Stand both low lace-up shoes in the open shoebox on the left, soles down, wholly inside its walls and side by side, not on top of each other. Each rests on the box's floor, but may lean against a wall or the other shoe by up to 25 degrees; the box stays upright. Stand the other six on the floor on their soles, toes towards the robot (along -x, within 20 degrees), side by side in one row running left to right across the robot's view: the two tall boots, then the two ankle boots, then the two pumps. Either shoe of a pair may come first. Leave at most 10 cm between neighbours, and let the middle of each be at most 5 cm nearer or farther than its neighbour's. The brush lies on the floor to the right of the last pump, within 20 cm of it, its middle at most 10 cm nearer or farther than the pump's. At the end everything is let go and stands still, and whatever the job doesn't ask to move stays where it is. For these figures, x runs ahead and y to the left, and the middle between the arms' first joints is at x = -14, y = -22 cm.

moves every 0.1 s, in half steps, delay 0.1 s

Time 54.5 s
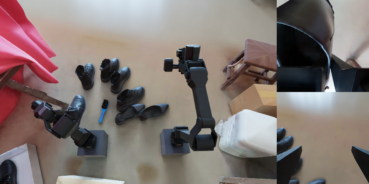C563 R556664381498564577600500502086 L391732324510597522401512492003

L440432424501502504498
L440432424
L440434424
L440434424501502501498
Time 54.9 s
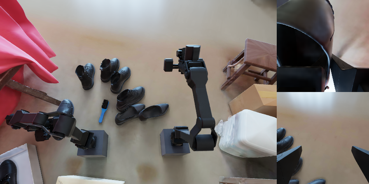C563 R556664381498564577600500502086 L378719310508597524401510493003

L441432426
L441432426
L441432426500502503498
L441434426
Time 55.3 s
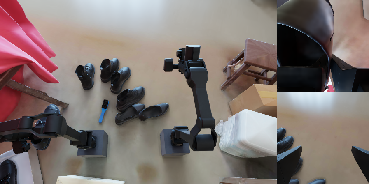C563 R556664381498564577600500502086 L365706295508596525401510494003

L466460455
L489486486
hold
hold
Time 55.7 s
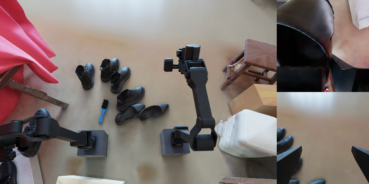C563 R556664381498564577600500502086 L360699287508596525401510495003

hold
hold
hold
L491500494
L469506478500494500498
